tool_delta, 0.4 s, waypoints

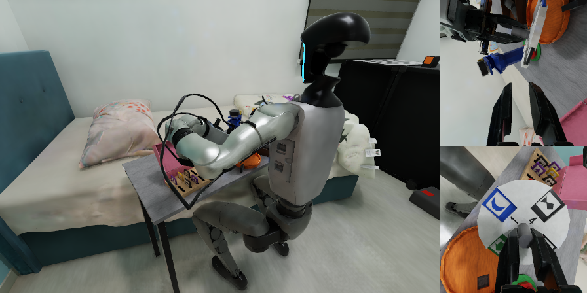R 82 358 671, -61 62 -50, -79 -52 32, 15. L 0 298 615, 50 48 72, -42 86 -29, 20. Camera 563, 0 49 87, 100 0 0

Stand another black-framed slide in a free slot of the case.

R499504498498499500485 L492505502490499510501
